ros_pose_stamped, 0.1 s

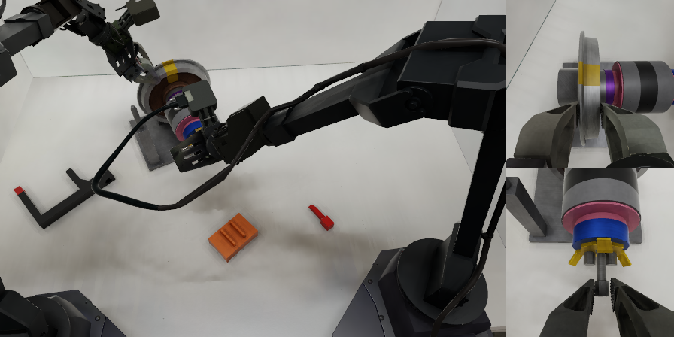R 341 28 135, 63 20 -75, 31 -95 0, 12. L 516 125 182, 14 -47 -87, -95 -30 1, 23. Camera -119 -3 715, 56 -8 -83, -15 -99 -1
right_pose: {position: {x: 0.3407, y: 0.0282, z: 0.1355}, orientation: {x: -0.925, y: -0.145, z: -0.347, w: 0.055}}
right_gripper: {position: 0.0124}
left_pose: {position: {x: 0.5155, y: 0.1249, z: 0.1815}, orientation: {x: 0.780, y: -0.572, z: 0.201, w: 0.153}}
left_gripper: {position: 0.0231}

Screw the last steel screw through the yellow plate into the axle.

right_pose: {position: {x: 0.3466, y: 0.0299, z: 0.1353}, orientation: {x: -0.925, y: -0.145, z: -0.346, w: 0.055}}
right_gripper: {position: 0.0000}
left_pose: {position: {x: 0.5155, y: 0.1249, z: 0.1815}, orientation: {x: 0.780, y: -0.572, z: 0.202, w: 0.153}}
left_gripper: {position: 0.0005}
